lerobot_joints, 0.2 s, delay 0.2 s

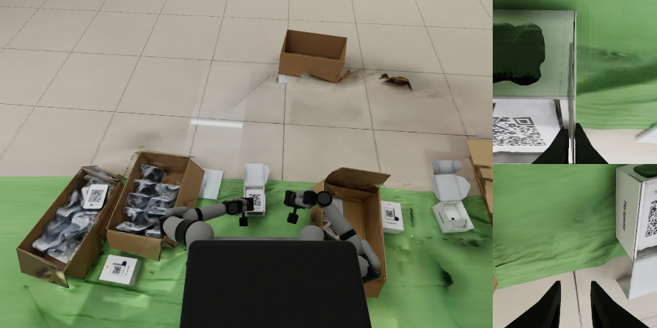R joints 13 59 1 -137 -57 -49 -68, 361 -170 203, 25 17 -95, 16 96 21, 22. L joints -33 35 -76 -95 -91 -9 -52, 396 60 82, 43 0 -90, -2 100 -1, 4. Camera -112 16 1408, 49 2 -87, 2 -100 -1
{"right_j1.pos": 12.5, "right_j2.pos": 59.4, "right_j3.pos": 0.7, "right_j4.pos": -137.1, "right_j5.pos": -56.6, "right_j6.pos": -48.6, "right_j7.pos": -68.4, "right_grip.pos": 24, "left_j1.pos": -32.7, "left_j2.pos": 35.1, "left_j3.pos": -76.4, "left_j4.pos": -95.0, "left_j5.pos": -90.7, "left_j6.pos": -8.6, "left_j7.pos": -52.1, "left_grip.pos": 5}

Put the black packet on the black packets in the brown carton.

{"right_j1.pos": 7.7, "right_j2.pos": 40.5, "right_j3.pos": -21.2, "right_j4.pos": -131.9, "right_j5.pos": -86.6, "right_j6.pos": -51.0, "right_j7.pos": -70.8, "right_grip.pos": 25, "left_j1.pos": -32.7, "left_j2.pos": 35.1, "left_j3.pos": -76.4, "left_j4.pos": -95.0, "left_j5.pos": -90.7, "left_j6.pos": -8.6, "left_j7.pos": -52.1, "left_grip.pos": 0}
